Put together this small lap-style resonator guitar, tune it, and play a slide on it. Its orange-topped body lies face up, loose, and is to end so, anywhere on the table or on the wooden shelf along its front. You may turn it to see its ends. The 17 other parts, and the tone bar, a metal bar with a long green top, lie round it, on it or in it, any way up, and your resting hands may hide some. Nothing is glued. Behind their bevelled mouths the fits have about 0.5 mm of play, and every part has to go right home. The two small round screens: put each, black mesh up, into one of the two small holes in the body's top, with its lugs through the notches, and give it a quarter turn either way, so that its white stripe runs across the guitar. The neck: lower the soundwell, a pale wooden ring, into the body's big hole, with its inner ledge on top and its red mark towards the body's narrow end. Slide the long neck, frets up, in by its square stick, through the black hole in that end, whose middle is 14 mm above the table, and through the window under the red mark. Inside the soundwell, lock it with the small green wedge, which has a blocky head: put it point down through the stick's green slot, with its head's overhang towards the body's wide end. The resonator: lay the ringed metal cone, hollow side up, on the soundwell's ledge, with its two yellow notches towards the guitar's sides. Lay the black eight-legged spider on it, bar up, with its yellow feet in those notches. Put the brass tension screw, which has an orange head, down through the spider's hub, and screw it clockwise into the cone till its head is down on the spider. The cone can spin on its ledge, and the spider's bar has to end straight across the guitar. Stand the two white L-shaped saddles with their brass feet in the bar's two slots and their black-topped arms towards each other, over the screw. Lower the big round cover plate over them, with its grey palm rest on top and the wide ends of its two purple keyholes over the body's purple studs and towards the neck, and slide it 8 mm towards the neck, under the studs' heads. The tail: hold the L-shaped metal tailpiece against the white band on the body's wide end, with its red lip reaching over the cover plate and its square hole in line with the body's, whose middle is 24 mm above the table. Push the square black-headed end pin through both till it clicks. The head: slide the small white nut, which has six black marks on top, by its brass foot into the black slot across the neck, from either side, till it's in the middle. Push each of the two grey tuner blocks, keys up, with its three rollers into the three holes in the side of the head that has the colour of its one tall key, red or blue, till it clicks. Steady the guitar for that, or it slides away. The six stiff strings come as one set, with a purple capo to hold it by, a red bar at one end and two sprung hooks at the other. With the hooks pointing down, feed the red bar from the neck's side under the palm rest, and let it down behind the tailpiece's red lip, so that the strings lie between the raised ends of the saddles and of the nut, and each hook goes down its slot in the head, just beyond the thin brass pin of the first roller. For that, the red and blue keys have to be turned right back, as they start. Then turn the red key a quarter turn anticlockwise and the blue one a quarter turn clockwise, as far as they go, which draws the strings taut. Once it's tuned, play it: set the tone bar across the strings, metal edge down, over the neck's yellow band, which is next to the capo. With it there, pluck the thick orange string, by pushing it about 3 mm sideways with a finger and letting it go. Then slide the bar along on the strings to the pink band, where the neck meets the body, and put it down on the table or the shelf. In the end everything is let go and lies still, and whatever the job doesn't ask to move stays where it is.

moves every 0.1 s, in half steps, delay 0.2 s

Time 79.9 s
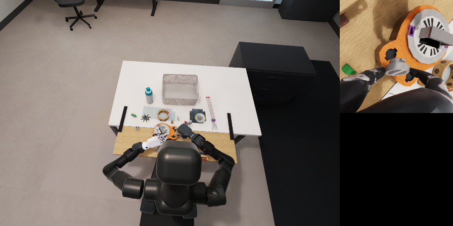C559 R524792380462591514436463567032e602774320 L496782370554540574580449470047e414786304

R479500516510512475490 L454500504480474479500e522544428
R479502516510512473490 L452502504476472478500
R481504520510512471490e438506523 L452502502476474478500
R481502520510512471490e431514518 L452500502478476480500
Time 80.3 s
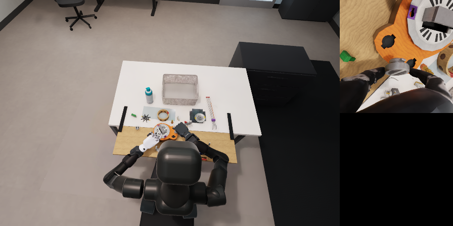C559 R524793384486596525436472571032e593775325 L487782372544545578576435494047e416791293

R479506516508512471490 L452498504478476480500e524526448
R479508516510512471490 L452496506476476480500e530530449
R479506518510512471490e431510510 L450498504476476478500
R481506520510512469490e428516502 L448496504476478480500
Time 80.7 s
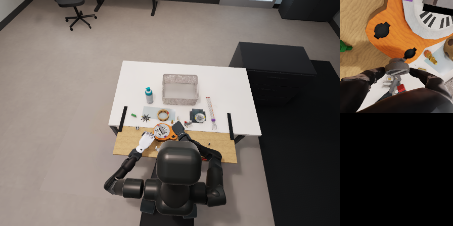C559 R523794389511594532438481576032e582776328 L477781373538552577565426518047e418795285

R479512516508512471490 L448496506476480480500
R481514514508512471490 L448492508476480480500e520514478
R483510517508512469490 L446492508474480480500e527518482
R483508519510512469490e425514490 L446490506476482478500
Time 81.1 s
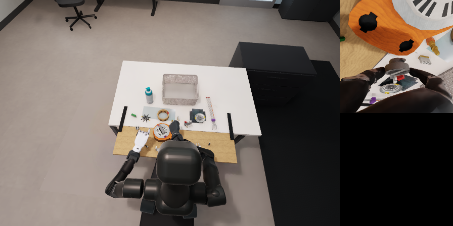C559 R523796393535586537443488582032e570777330 L467781375534561572549423541047e420797280

R483508519511512467490e422520482 L444490506476482480500
R478538504501508484490 L443492511474482480500
R482556495498502494490 L441488511474484480500e509504513
R492536495 L443486511476486482500e511506517
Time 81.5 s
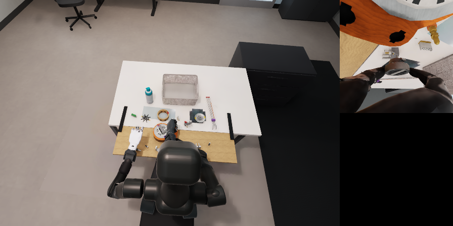C559 R521798398555574539448493585032e560778329 L457781377537569562530428562047e422798279

R498516496e484522479 L451482512485488483500
R496502498e484520479 L461486511487492487500
R492506495 L467490509487494491500
R494506494 L469490509491494493500e512506519
